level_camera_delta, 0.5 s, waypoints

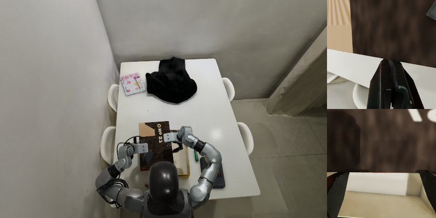R 60 1004 401, -36 93 -4, -9 1 100, 81. L -142 1007 394, 26 83 49, 9 49 -87, 0. Camera 1164, 0 84 54, 100 -1 0

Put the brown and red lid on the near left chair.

R416498497501489501501 L439495490502500497500
